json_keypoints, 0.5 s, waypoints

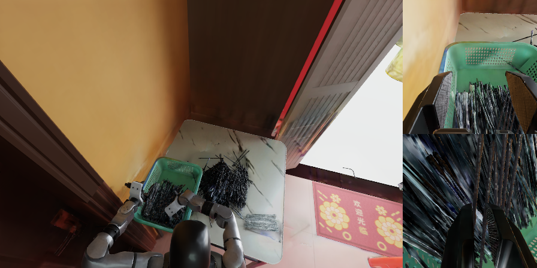R 293 125 90, 13 51 -85, 63 63 47, 11. L 332 234 248, 90 -25 -35, -26 -96 1, 49. Camera -56 -18 1102, 64 0 -77, 2 -100 1
{"right": {"points": [277.9, 63.8, 191.9, 283.6, 114.9, 82.4, 303.0, 134.3, 96.8]}, "left": {"points": [223.4, 264.6, 290.6, 322.4, 201.0, 248.9, 340.6, 267.7, 247.8]}}

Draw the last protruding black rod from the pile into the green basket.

{"right": {"points": [247.8, 18.7, 241.5, 257.1, 62.8, 128.5, 284.0, 86.1, 146.9]}, "left": {"points": [223.2, 265.1, 290.3, 321.9, 200.8, 248.6, 340.6, 268.3, 247.5]}}
